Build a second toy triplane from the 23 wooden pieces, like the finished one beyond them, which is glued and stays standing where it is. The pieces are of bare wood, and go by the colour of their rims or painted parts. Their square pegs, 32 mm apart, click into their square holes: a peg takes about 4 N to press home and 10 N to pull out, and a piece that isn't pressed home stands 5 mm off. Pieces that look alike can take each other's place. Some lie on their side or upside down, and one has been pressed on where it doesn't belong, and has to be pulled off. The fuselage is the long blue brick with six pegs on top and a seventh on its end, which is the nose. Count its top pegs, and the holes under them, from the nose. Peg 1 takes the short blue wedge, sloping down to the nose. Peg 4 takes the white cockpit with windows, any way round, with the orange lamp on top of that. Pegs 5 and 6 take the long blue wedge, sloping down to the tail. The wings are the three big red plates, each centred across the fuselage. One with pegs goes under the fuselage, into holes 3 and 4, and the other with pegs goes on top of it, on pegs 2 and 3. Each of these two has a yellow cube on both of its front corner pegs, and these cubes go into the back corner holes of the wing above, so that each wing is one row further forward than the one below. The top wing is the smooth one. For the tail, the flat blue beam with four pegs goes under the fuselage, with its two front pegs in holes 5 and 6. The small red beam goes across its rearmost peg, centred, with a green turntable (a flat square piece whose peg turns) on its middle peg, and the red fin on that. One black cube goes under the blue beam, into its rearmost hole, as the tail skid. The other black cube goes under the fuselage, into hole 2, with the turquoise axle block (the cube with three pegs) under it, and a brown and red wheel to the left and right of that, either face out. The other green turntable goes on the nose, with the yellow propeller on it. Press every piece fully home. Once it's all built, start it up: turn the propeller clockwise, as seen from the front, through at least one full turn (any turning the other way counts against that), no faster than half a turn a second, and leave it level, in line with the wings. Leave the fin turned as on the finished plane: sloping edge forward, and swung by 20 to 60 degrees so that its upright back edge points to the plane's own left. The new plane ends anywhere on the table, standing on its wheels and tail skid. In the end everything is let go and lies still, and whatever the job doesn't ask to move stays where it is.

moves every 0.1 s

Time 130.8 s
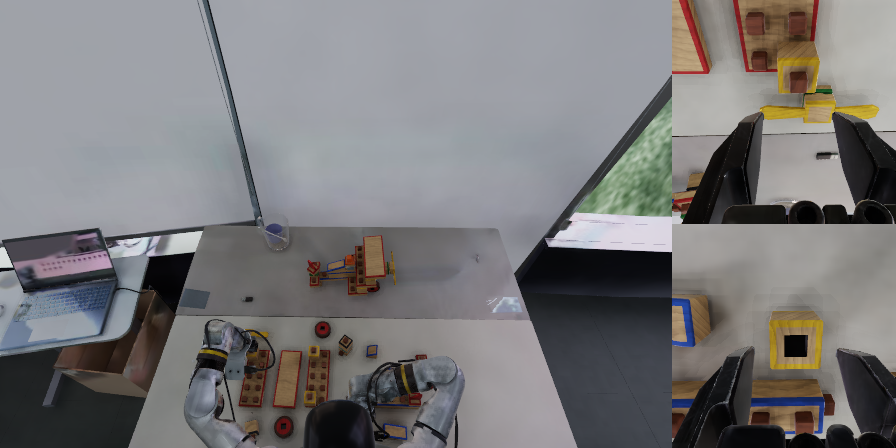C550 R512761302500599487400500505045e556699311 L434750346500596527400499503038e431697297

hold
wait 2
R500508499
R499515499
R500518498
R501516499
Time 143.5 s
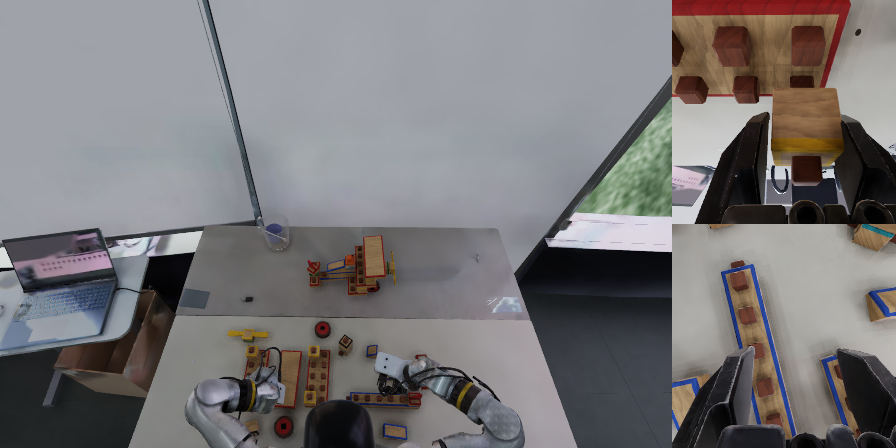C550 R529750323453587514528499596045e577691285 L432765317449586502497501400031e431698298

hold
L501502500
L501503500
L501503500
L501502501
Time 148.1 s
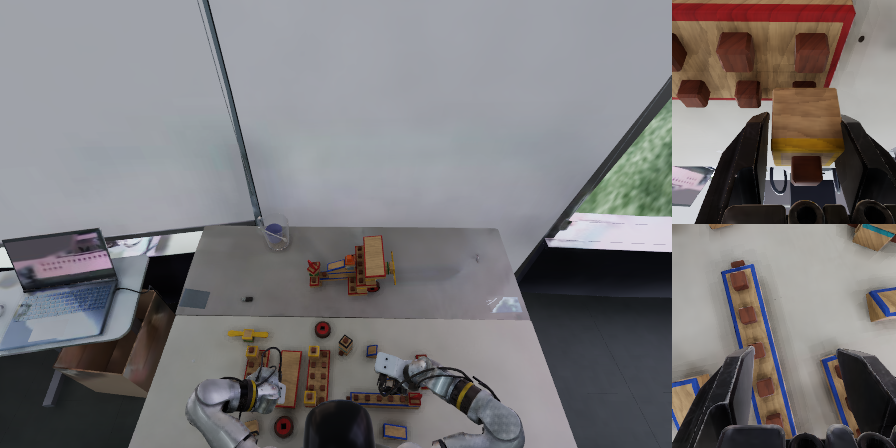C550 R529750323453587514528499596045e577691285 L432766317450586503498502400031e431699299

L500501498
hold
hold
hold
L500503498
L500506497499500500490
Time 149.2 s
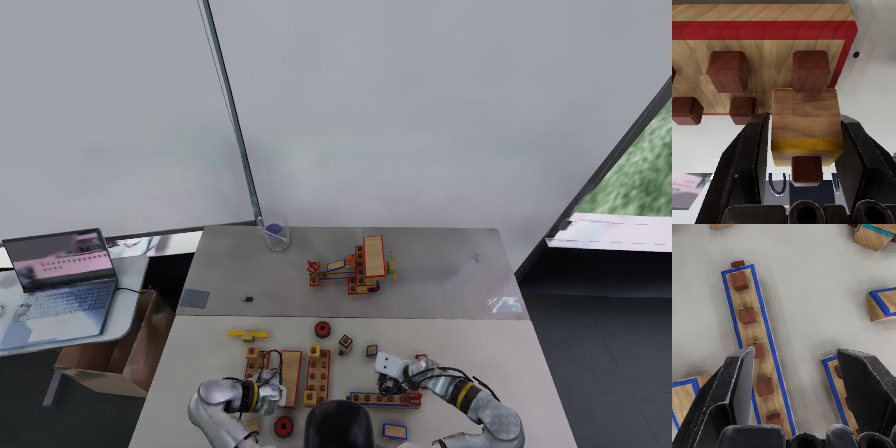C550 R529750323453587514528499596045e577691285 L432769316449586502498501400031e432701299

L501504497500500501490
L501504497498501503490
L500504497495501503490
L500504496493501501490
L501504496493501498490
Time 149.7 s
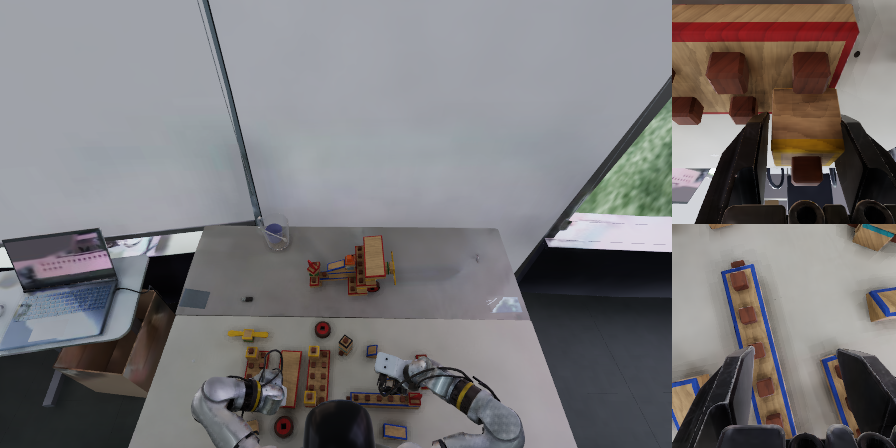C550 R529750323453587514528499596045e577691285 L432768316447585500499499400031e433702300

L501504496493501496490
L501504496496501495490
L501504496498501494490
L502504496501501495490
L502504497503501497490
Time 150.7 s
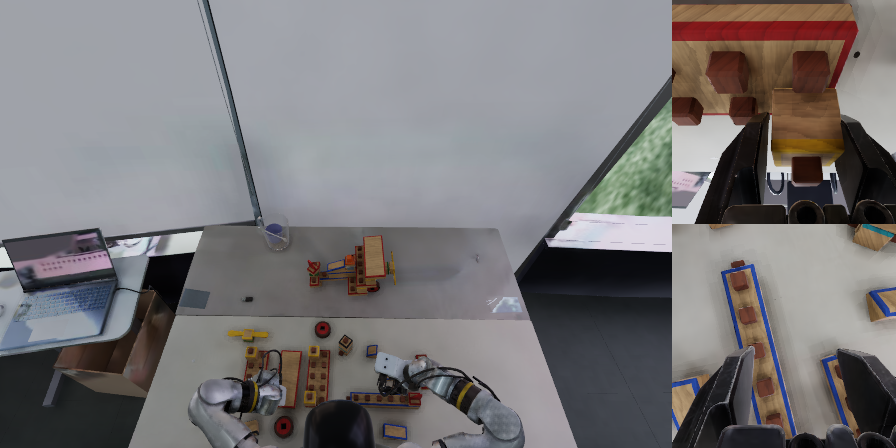C550 R529750323453587514528499596045e577691285 L432769316449586501499501400031e432701299

L500496503500500500490
L500497503
L500497503
L500498503
L500498503
L501498503
L501498503
L500498503
L500498503
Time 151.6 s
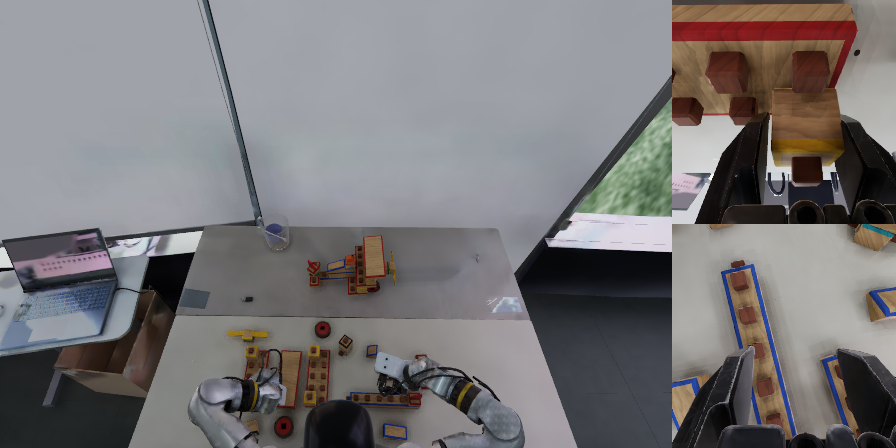C550 R529750323453587514528499596045e577691285 L432768317449586501498500400031e432701299

hold
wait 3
L500501500
L500502500
L500502500500500500514
L499502499499500500506
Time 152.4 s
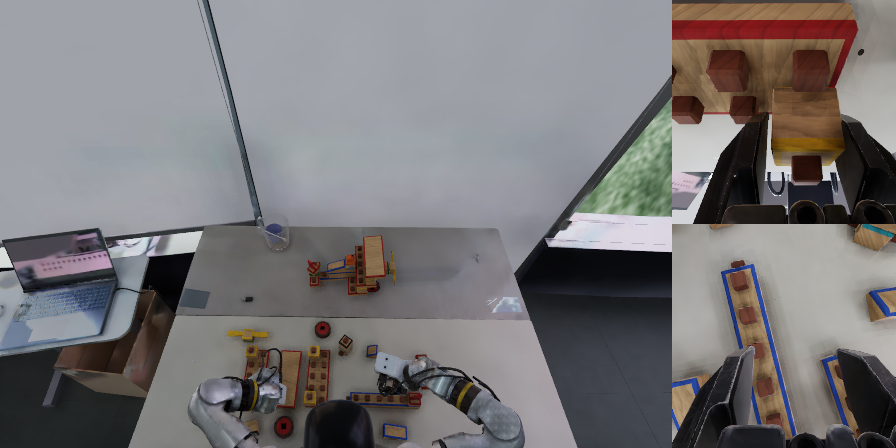C550 R529750323453587514528499596045e577691285 L432768317450586501499501400032e432701299

L500502499
L500502499
L500502498
L500502498
L500501498
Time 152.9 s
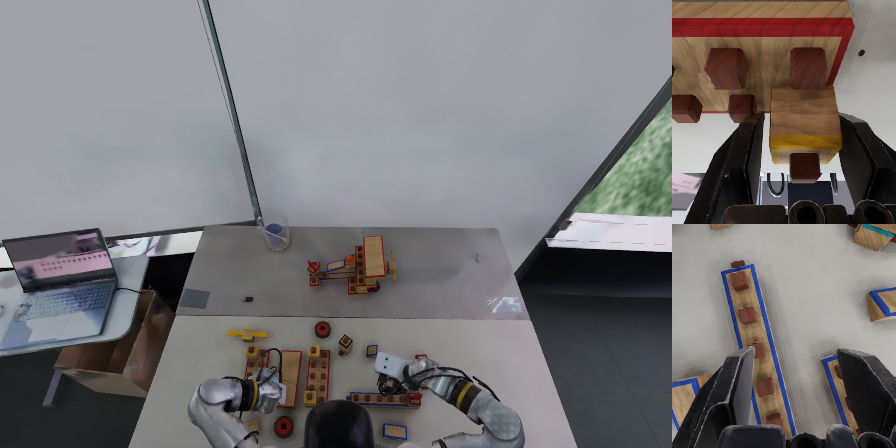C550 R529750323453587514528499596045e577691285 L432768317450586501499501400037e432700299

R505505492499492496500 L505491498
R511510483498484492500 L511481498
R514525479498480490500 L509471498
R514538480498481490500 L504469496
R508529487499488493500 L480469497
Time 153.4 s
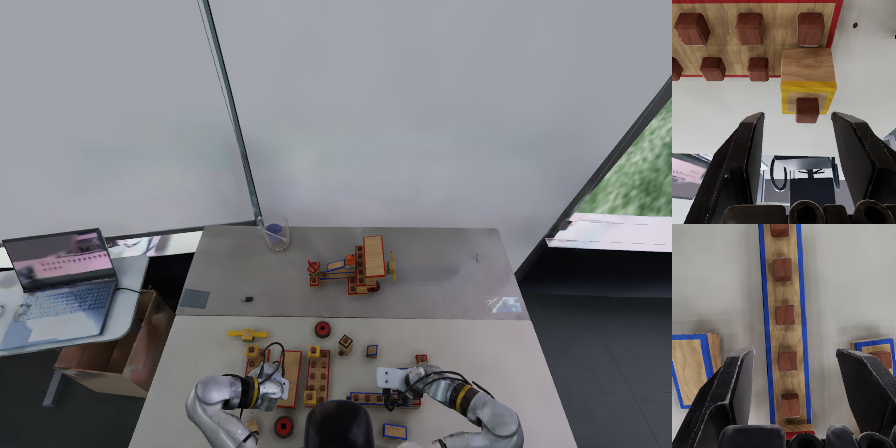C550 R534759316460592502507501600045e577692285 L434758318450586503498503400037e432694298

R505513496501494496500 L459471497
R502502501 L466483498
L485497497496503501500
L498503497497503502500
hold
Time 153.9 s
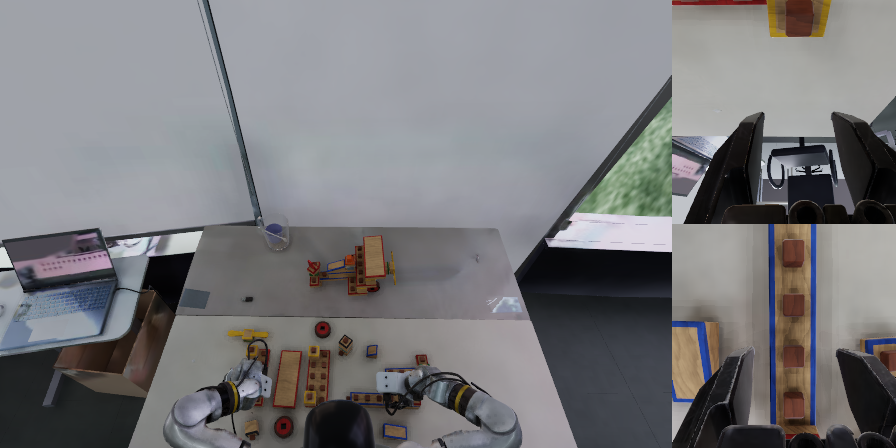C550 R534761316462593502504500600045e577693286 L425752317450587502499501400037e427687288

hold
hold
hold
R497508500
R494514501
R494516500
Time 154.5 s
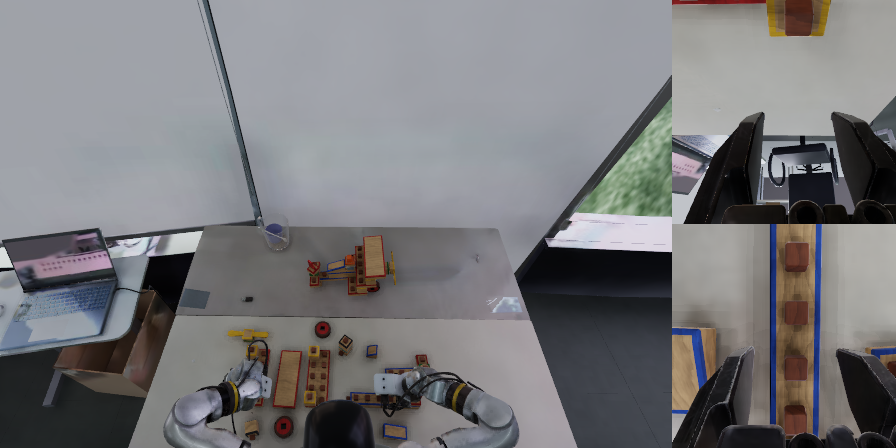C550 R533764316462593502503500600045e576695288 L424752317449586502498501400037e427687288

R496514501
R497512500
R497511500
R498509500
R498508500
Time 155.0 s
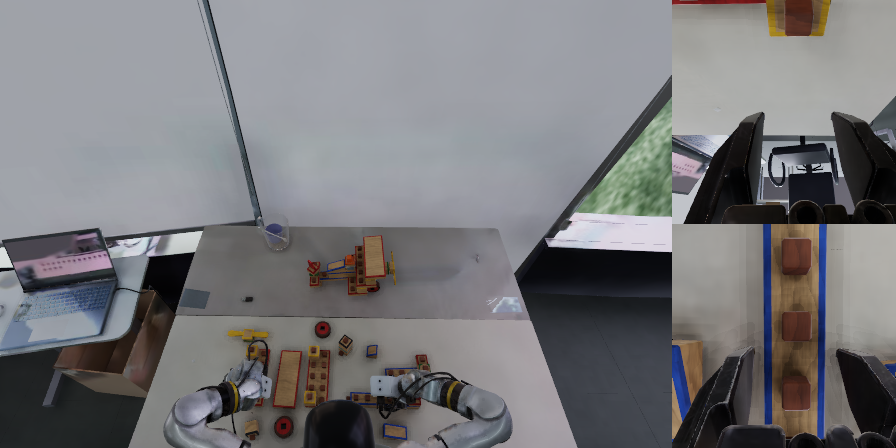C550 R531769316462593502504499600045e575697292 L424752317449586502498501400037e427687288

R499506500
R499506500
R498507500
R499505499
R500503499
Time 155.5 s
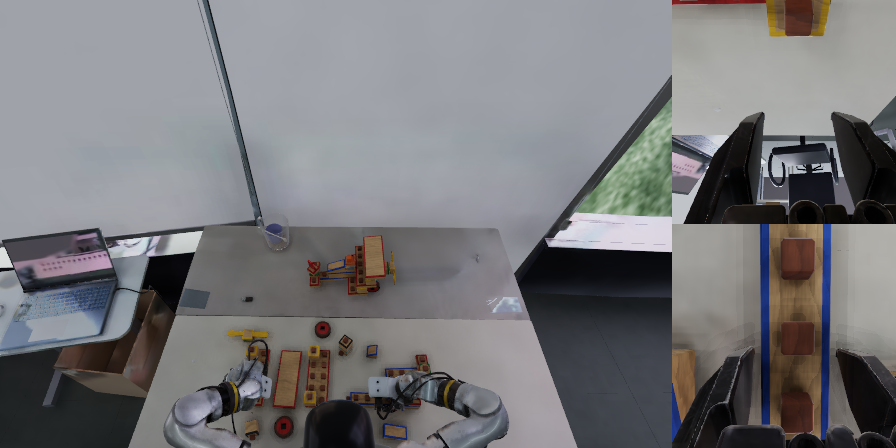C550 R530771316462593502504499600045e574699293 L424752317449586502498501400037e427687288

hold
R501501499500501500460
R500501499500500500460
R500500499500500500469
R500500499500500500470
R500500498500500500470
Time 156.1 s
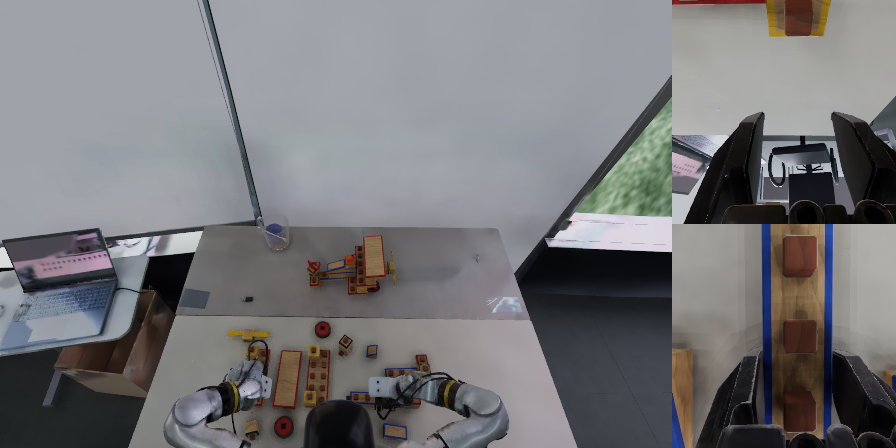C550 R530771317462593503504499600031e574699293 L424752317449586502498501400037e427687288

R500500499
hold
hold
hold
R497487500500495500490
R493474500500489500490
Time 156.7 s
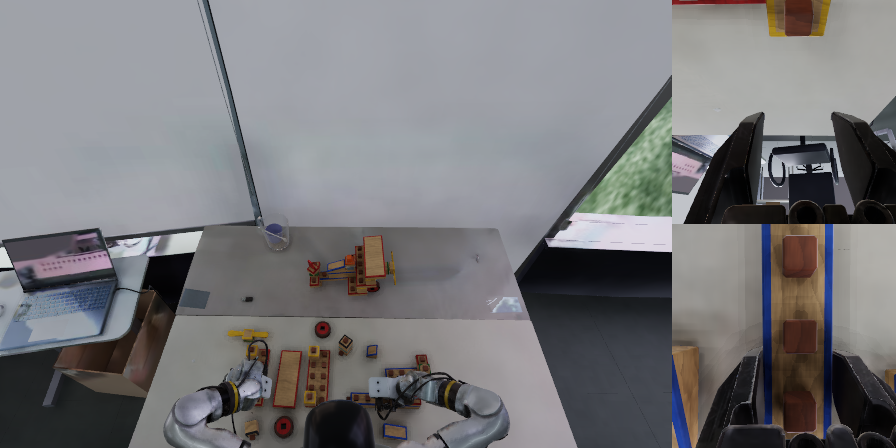C550 R530769316463593501501499600031e574698293 L424752317449586502498501400037e427687288

R485470502501479501490
R480473502501472501490
R479482502501468501490
R479486505502467500490
R480492506502467500490
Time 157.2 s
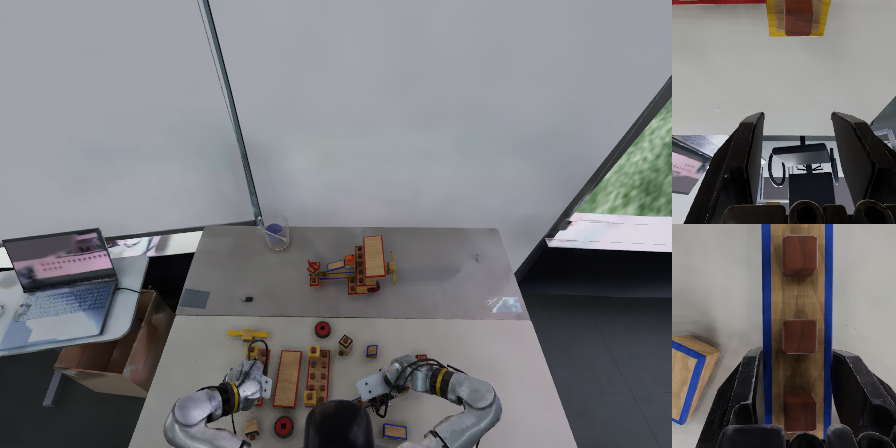C550 R523762315465592485464501593031e571696298 L424752317449586502498501400037e427687288

R480494506502467501490
R481495506502468501490
R480494507503468501490
R480496508503467501490
R480497508503467501490
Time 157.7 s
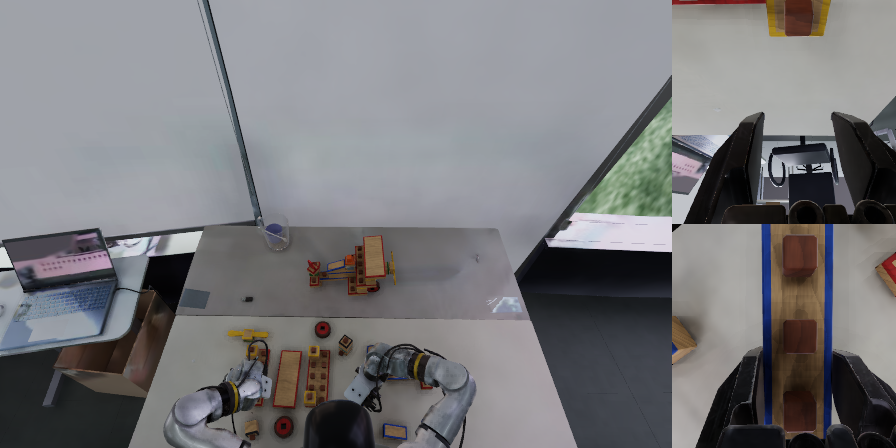C550 R513762314478592467420502560031e560700308 L424752317449586502498501400037e427687288

R480503508502468502490
R481507508502468501490
R486514508502477501490
R492518508503487501490
R497511507502495501490
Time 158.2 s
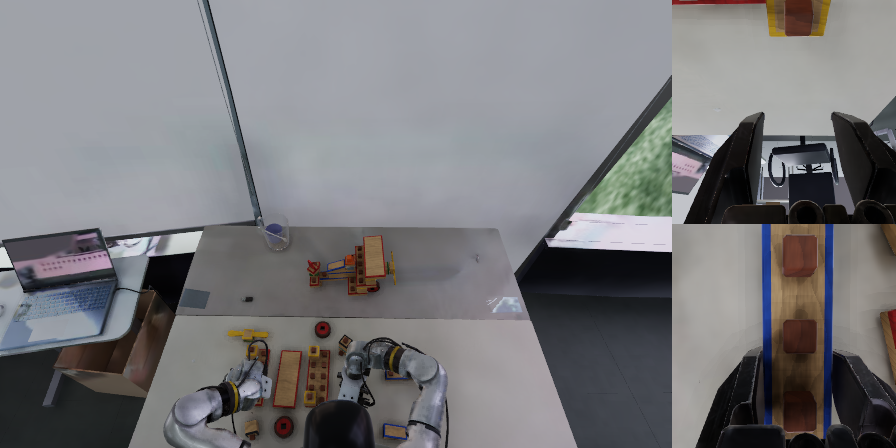C550 R507767315490592462404501527031e549706314 L424752317449586502498501400037e427687288

R498503505502498501490
R498498504
R498497503
R498497503
R498497503
R498497502
R498497502
R498498502
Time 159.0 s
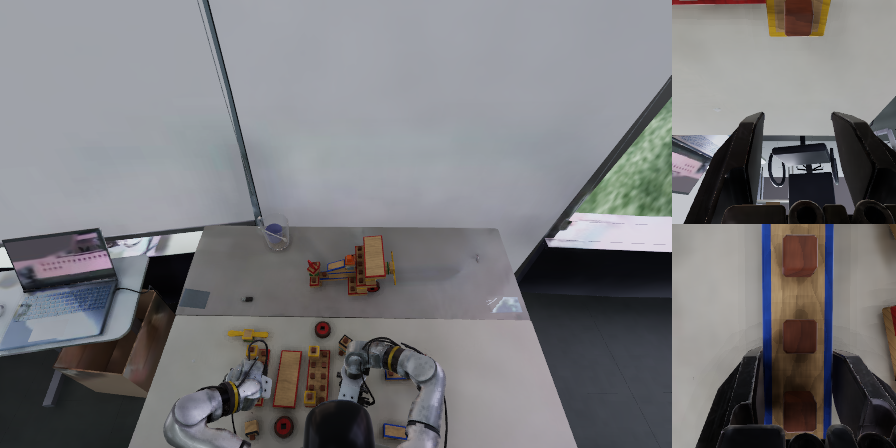C550 R507769316491592463403501525031e548707314 L424752317449586502498501400037e427687288

R498498501
R499499501
hold
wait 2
R499503500
R499506500500501501490
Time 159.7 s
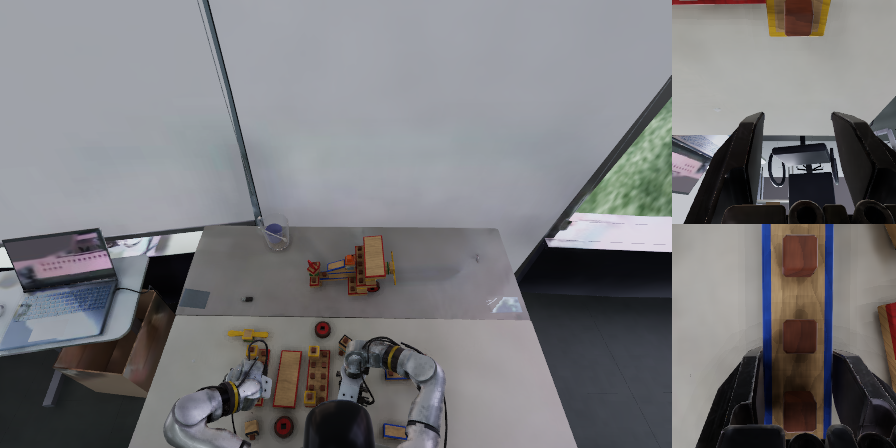C550 R506769316490592463403499526031e548707314 L424752317449586502498501400037e427687288

R499508500
R501507500
R502507500
R502508499
R502507499
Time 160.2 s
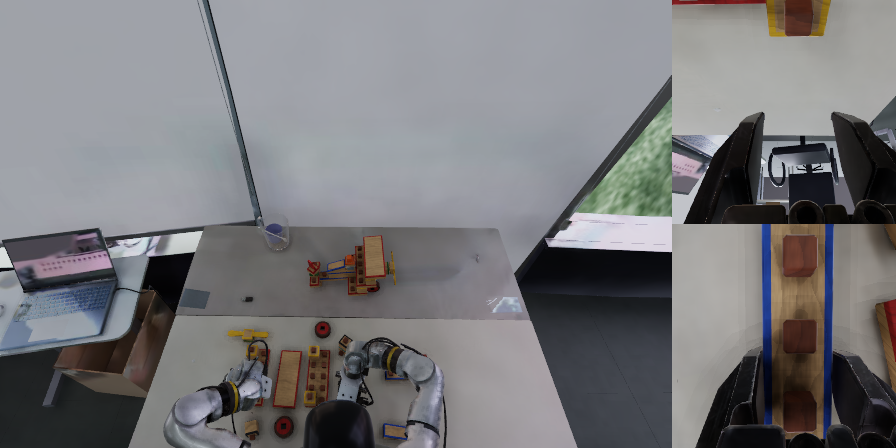C550 R505770316488592463404498527031e547709314 L424752317449586502498501400037e427687288

R503505499
R503504499
R503504498
R503504499
R503503498
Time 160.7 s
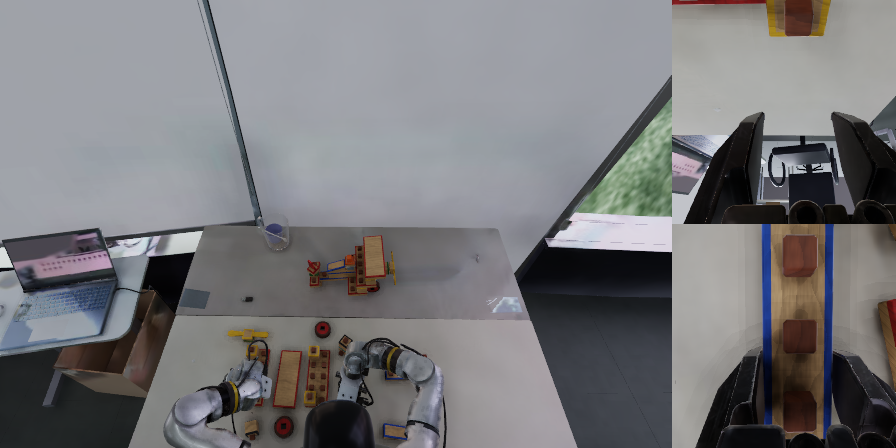C550 R506771316488592463404498527031e547709314 L424752317449586502498501400037e427687288

R503503499
R502502499
R502502500
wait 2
R501501499499500500515
R501501499499500500515
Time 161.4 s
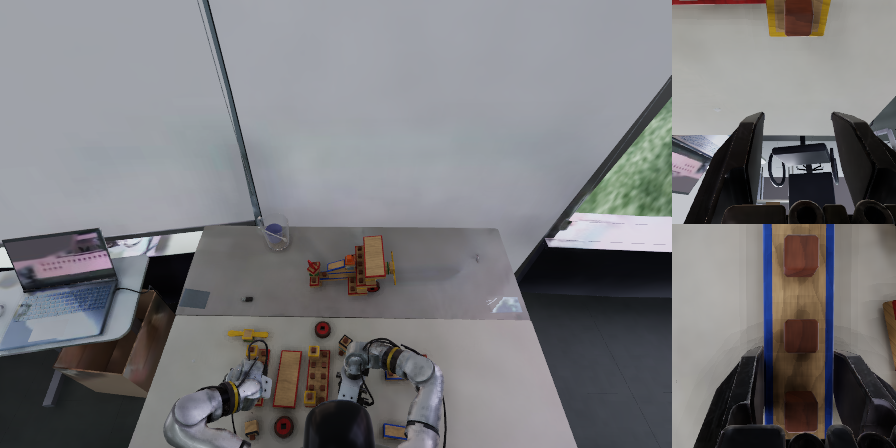C550 R506772316489592463404499526038e547709314 L424752317449586502498501400037e427687288

R500500499500500500513
R498498501
R499498501
R499498502
R499498502
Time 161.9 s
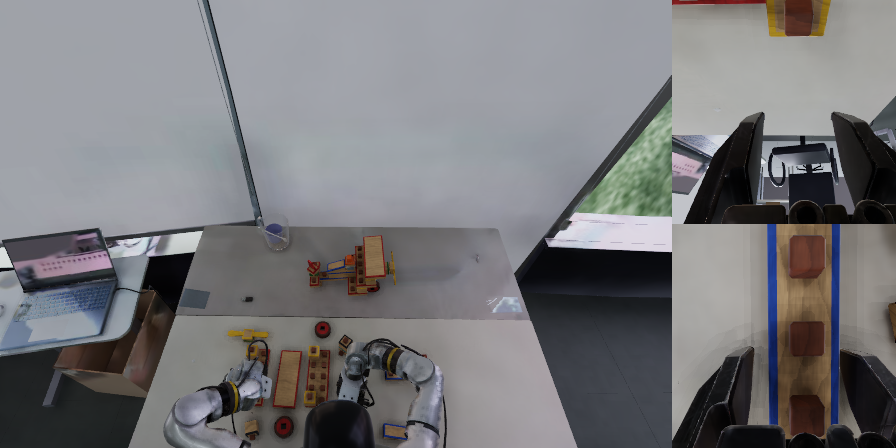C550 R506772316489592463404499527045e548709314 L424752317449586502498501400037e427687288

R500487506 L514483500499509499512
R501476509 L528465499498518499512
R500457506 L540456498498527499507
R498445502 L543460493496529500500
R502451514504501500500 L547470493496532500500
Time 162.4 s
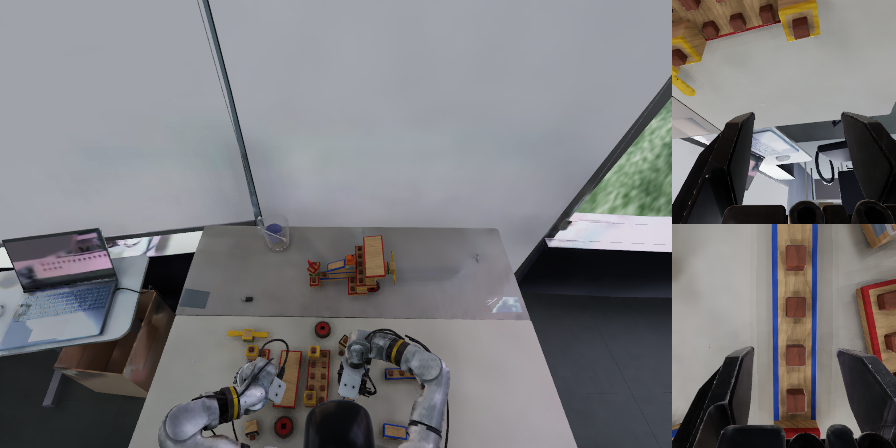C550 R507757320490594466404499526045e549701314 L438737318453587517468501405048e429680284

R507462529510501498500 L551477495496533500500
R513487546516501495477e490485502 L553488494495534499500
R516505555520501493477e485495505 L555493495496534498500
R515511538514501494487 L555497496497534497500e525482512
R511507519507502497500 L555499496497533497500e527483513
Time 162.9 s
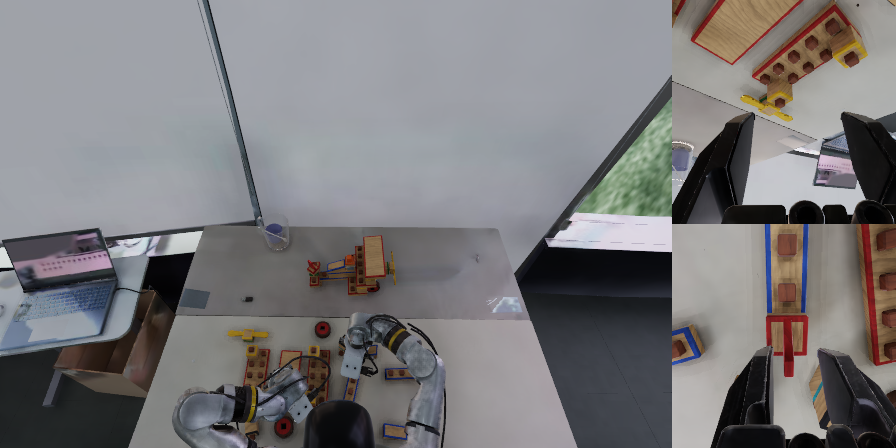C550 R511753337496599487403499526023e546696315 L462731317467588534424497435048e437673290

R505502504 L553500495496533498500
R503502501 L553501495496532497500
R502502500 L555505497496533497500
R502502501e497495500 L555509497497533497500
R502501501e496495500 L552521498497531497500
